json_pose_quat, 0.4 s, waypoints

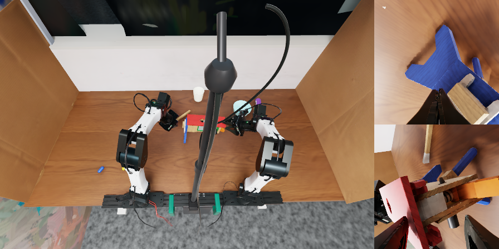R 353 -189 159, 37 78 -50, -27 -42 -86, 46. L 376 85 137, 20 -43 -88, 63 -64 45, 0. Camera -184 42 995, 55 -2 -84, -2 -100 1
{"right": {"position": [0.353, -0.189, 0.159], "rotation": [0.489, -0.839, 0.219, -0.095], "gripper": 0.046}, "left": {"position": [0.376, 0.085, 0.137], "rotation": [0.242, 0.904, 0.351, 0.014], "gripper": 0.000}}

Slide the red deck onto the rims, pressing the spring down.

{"right": {"position": [0.358, -0.192, 0.181], "rotation": [0.531, -0.820, 0.182, -0.111]}}
